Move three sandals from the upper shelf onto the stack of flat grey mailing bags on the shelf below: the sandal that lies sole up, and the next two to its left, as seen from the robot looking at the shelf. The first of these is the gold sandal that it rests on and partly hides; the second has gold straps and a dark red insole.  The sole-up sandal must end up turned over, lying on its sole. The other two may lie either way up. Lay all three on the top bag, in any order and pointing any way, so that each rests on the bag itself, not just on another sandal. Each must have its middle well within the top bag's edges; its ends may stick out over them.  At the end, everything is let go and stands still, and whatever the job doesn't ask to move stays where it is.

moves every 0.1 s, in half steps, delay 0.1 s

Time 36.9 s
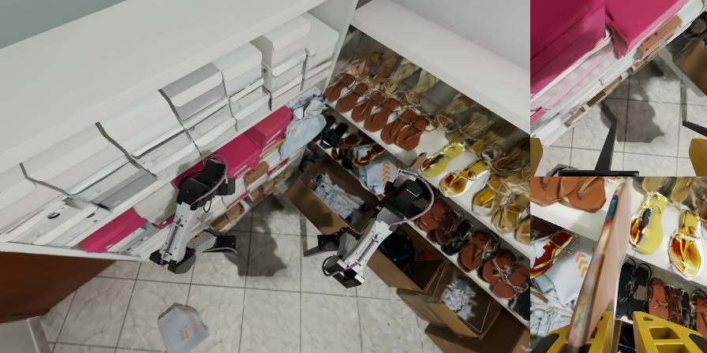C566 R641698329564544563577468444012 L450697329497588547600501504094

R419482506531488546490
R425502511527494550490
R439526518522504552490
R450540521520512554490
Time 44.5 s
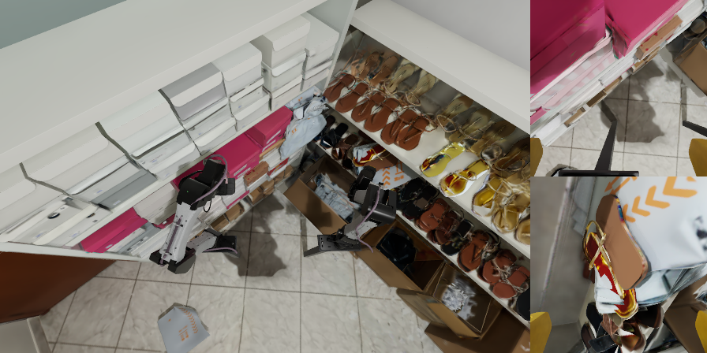C566 R641764367565549558491581442093 L450697329497588547600501504094

R504394438462482471500
R520386445464480469500
R543366461470478466500
R550356469472474466500
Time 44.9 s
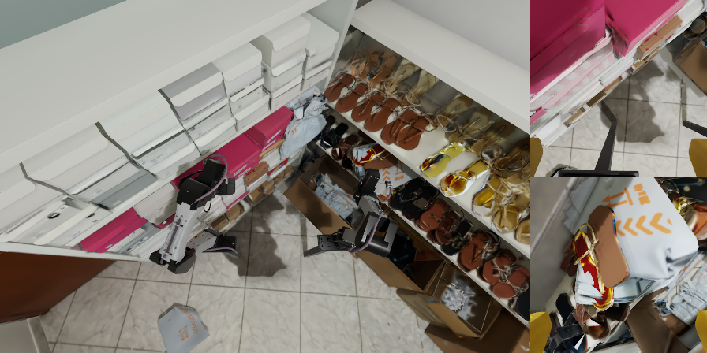C566 R641750355564556552506564424093 L450697329497588547600501504094

R554360470468470466500
R554362472466468466500
R564368480466466466500
R571372489466466466500
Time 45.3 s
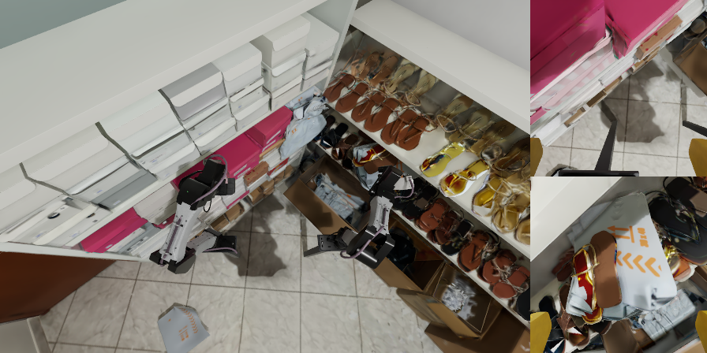C566 R651730348566557549523547415093 L450697329497588547600501504094

R574400503470468470500
R571434517472472474500
R569458523473476480500
R545472515481482487500
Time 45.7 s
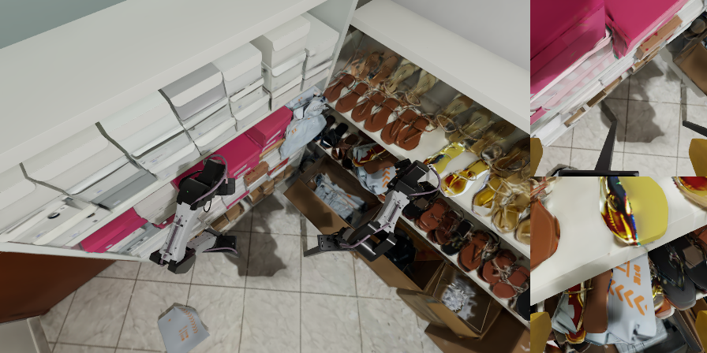C566 R665715349568554550540530413093 L450697329497588547600501504094

R549474519485486487500
R558474524489490487500
R574476531489492487500
R555482522491494489500
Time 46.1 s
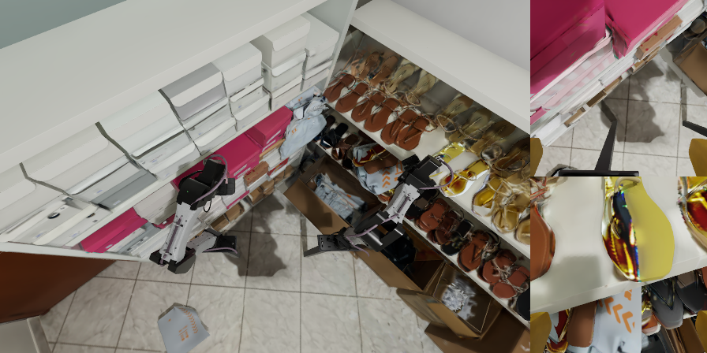C566 R675713353568555549547519414093 L450697329497588547600501504094

R556476526493492489500
R564472531495492488500
R576474533493494487500
R556484524493496489500
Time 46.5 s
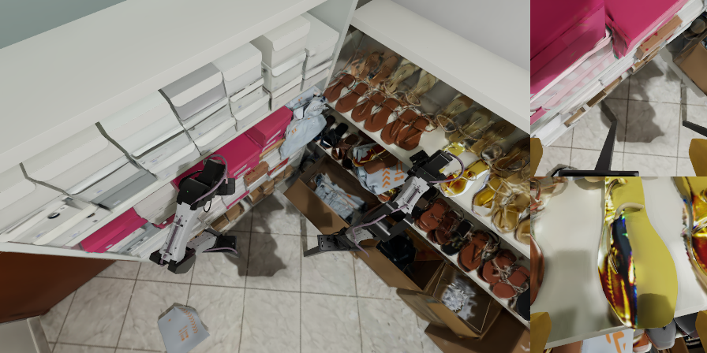C566 R686711358569554548551511414093 L450697329497588547600501504094

R556486526495496492500
R564484531497496492500
R576488535497496492500
R551496522496498494500
